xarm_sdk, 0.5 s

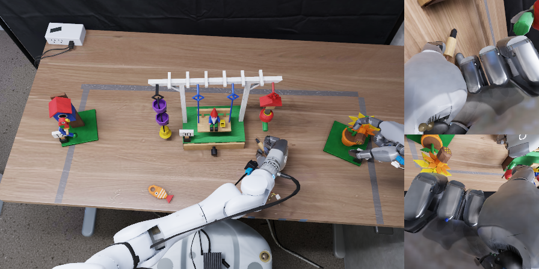R 438 -363 278, 12 52 -85, -95 30 5, 66, tips -54 -127 238, -52 -204 238, -20 -146 137, 1 -146 132, 19 -154 122. L 526 -163 14, 67 40 -63, 58 -81 11, 27, tips -34 151 232, -33 186 233, -8 146 136, 12 148 130, 31 153 121. Camera 26 25 1133, 43 2 -90, 5 -100 0
right.set_servo_cartesian([438.3, -363.2, 278.3, 176.6, 32.0, -109.3])
right.set_gripper_position(598)
right.move_thumb(-53.9, -127.3, 237.9)
right.move_index(-51.8, -204.2, 237.6)
right.move_middle(-20.3, -145.7, 137.1)
right.move_ring(0.6, -146.2, 131.6)
right.move_little(19.5, -153.7, 122.0)
left.set_servo_cartesian([526.0, -163.2, 13.7, 170.1, -50.5, 43.2])
left.set_gripper_position(236)
left.move_thumb(-34.0, 151.4, 231.9)
left.move_index(-32.9, 185.9, 232.8)
left.move_middle(-7.8, 146.1, 136.2)
left.move_ring(12.4, 147.9, 130.5)
left.move_little(31.0, 153.5, 120.7)

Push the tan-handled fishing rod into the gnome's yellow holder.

right.set_servo_cartesian([438.3, -363.1, 278.4, 176.6, 31.9, -109.2])
right.set_gripper_position(610)
right.move_thumb(-53.9, -127.6, 237.9)
right.move_index(-51.8, -204.0, 237.6)
left.set_servo_cartesian([528.0, -160.0, 11.7, 170.4, -50.5, 43.2])
left.set_gripper_position(0)
left.move_thumb(-30.0, 159.0, 228.4)
left.move_index(-30.8, 179.9, 230.6)
left.move_middle(-7.9, 146.2, 136.1)
left.move_ring(12.5, 147.8, 130.6)
